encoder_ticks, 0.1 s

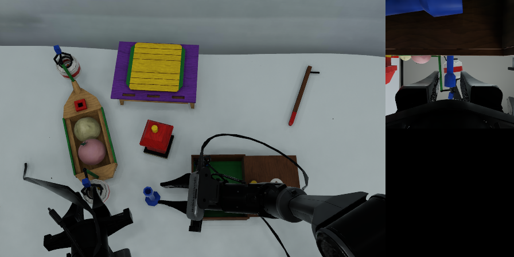R joints 28 135 -58 -61 -62 14, 285 80 80, 4 95 -32, -100 3 -1, 30. L joints -63 95 -21 84 62 24, 254 215 170, 82 31 -49, 37 -93 1, 25. Camera 163 18 791, 36 2 -93, 6 -100 0
2366,3585,1388,1356,1346,2210,30,1327,3129,1805,2998,2750,2327,25

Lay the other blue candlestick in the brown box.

2380,3602,1374,1366,1358,2216,30,1327,3129,1805,2998,2750,2327,26
